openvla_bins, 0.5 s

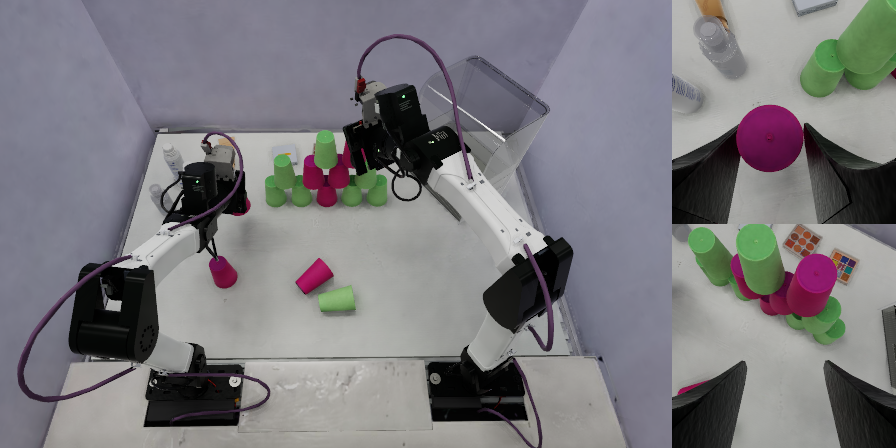R 63 -149 854, -40 -27 88, 86 -43 26, 62. L -252 -79 990, 12 -50 86, 99 12 -8, 49. Camera 946, 0 -53 -85

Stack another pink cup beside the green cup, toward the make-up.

138 166 106 131 125 125 184 154 100 101 132 132 137 19
